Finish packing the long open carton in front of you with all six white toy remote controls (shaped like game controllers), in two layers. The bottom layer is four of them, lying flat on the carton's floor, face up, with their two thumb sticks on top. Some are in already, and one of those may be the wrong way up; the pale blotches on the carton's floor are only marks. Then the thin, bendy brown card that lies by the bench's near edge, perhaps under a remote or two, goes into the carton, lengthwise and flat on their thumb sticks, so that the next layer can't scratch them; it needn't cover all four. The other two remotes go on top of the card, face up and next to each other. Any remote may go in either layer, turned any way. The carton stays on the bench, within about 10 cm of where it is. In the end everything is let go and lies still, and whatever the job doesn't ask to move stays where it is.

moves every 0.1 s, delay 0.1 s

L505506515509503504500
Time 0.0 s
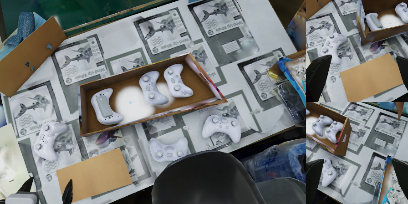C574 R588622297439558554568504573082e603610233 L445644246506556582600498493082e466645189

L510513530518507508500
L516517546522508513494
L520517553521508517494e541525517
L523517560516504517492e533517517
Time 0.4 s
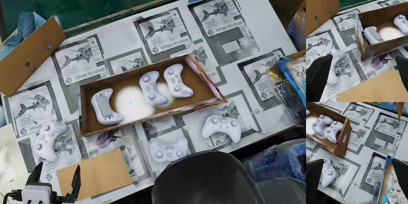C574 R588622297439558554568504573082e603610233 L448649256506539592599507490078e475654194

L527516564511501517495
L528514563503498514494
L527513559498497511500
L524514552491495507500
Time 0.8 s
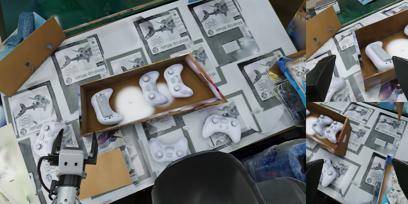C574 R589622297439558554568504573082e603610233 L455655277499529596597525493070e483659202

L522517545487493503500
L519523536481490500500
L517529530478488497500
L511522516483492498500
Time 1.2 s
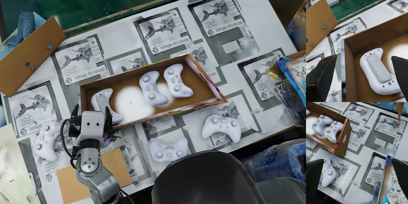C574 R589622297439558554568504573082e603610233 L461661293489543589596527499069e481661217

L506513505491496499500
L502503500
L501497502
L502495502
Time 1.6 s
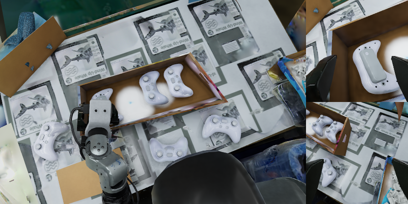C574 R589622297439558554568504573082e603610233 L463666295485555582597525501069e480660224

L503494503
L502495503
L501496502
L501498501
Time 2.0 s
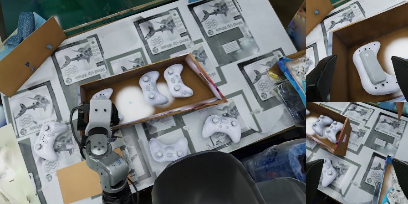C574 R589622297439558554568504573082e603610233 L463666296485554583597525501069e480660224

L501498501
hold
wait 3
L499505501496498500500
L499510502492496499500
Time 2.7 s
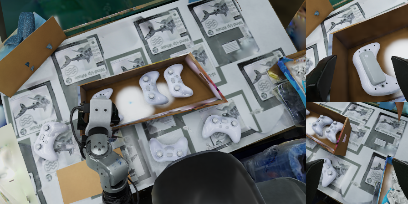C574 R589622297439558554568504573082e603610233 L463665296485554583597526501069e480660225

L498516501489494499500
L497518499488493499500
L497517499489494499500
L498515500489495498500
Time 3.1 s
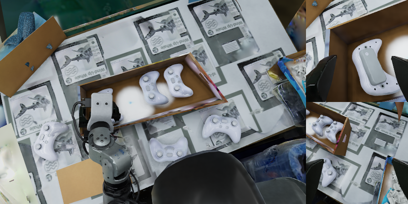C574 R589622297439558554568504573082e603610233 L463668297481562576597525504069e479659230

L498515500490495498500
L497514500490495498500e507496513
L497514499490494499500e509497512
L496512500491494500500
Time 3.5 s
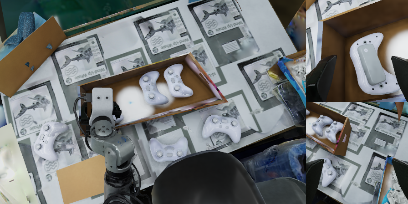C574 R589622297439558554568504573082e603610233 L463672298479570568597523507069e480657235

L496512500491495500500
L497513500491496499500
L497512500492496499500
L497512500493495499500
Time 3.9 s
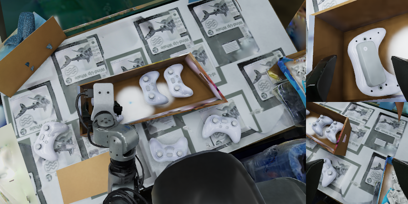C574 R589622297439558554568504573082e603610233 L462676299476576560597524509069e482655239

L497511501493496499500
L496511501493496499500
L496511502494497499500e512496509
L498512502495497499500e514496508
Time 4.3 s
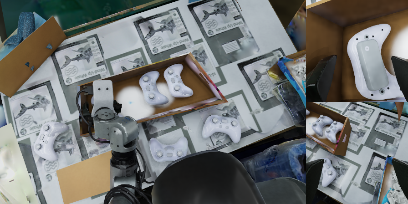C574 R589622297439558554568504573082e603610233 L461679300474581553596524512069e484654242

L496510503496497500500
Re500500500 L494505502497498501500e500497505
L497507503497499500500
Re500500500 L499505502e498498503
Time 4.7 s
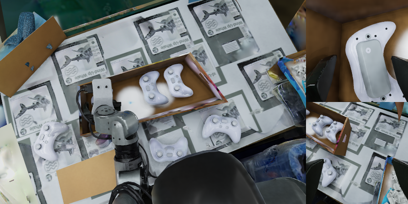C574 R589622297439558554568504573082e603610233 L460683300473583549596524514069e487653244

L498507504
Re500500500 L500504504e498499502
L498506505
Re500500500 L500504504e498499502
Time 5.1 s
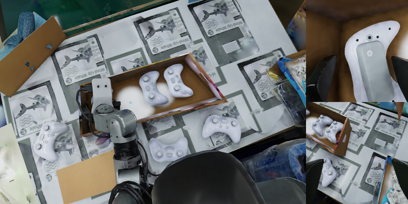C574 R589622297439558554568504573082e603610233 L460685301473584547596524514069e487653245

L499506505
Re500500500 L500504504e499498503
L498506506
L500504505
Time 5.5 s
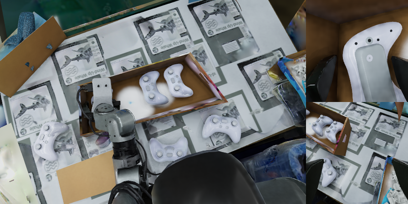C574 R589622297439558554568504573082e603610233 L459687302473584547596524513069e487652245

L499502503
L500500501500500500460
L501500501500500500460
L500500501500500500460
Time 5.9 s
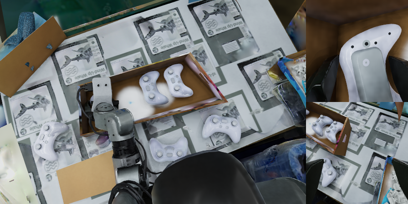C574 R589622297439558554568504573082e603610233 L459688303473584547596524513062e487652245

L500499501500500500460
L501500501500500500460
L502490499501500500490
L501481497503500501490
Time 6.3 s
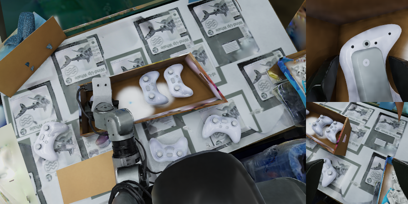C574 R589622297439558554568504573082e603610233 L459688302473584547596523514062e487652245

L502475497507501502490
L500476497509501504490
L501485498506501503490
L499491500503500502490
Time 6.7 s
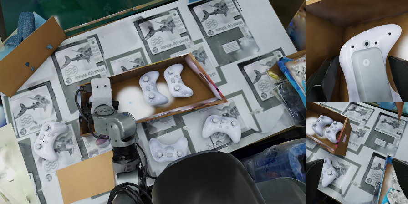C574 R589622297439558554568504573082e603610233 L460681301472580553596524515062e486653243

L499497500
L499498500
L499498500
L499498500
